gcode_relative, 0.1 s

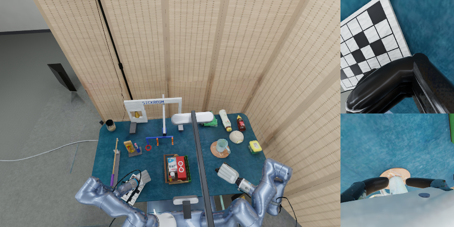R 273 -256 205, 42 1 -91, 44 87 21, 25, tips -6 96 115, -22 115 143, -25 79 89, -39 79 74, -58 82 68. L 277 285 21, -18 19 -97, 56 -79 -26, 64, tips 6 83 133, 23 137 146, 24 77 86, 39 75 74, 56 75 66. Camera -57 62 1249, 62 -1 -79, -5 -100 -3

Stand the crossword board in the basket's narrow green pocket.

T1 G91 G1 X0.0 Y0.4 Z0.3 A0.1 B-0.1 C0.1 S31.7
T2 G91 G1 X5.2 Y6.3 Z0.1 A0.0 B0.0 C0.0 S69.8
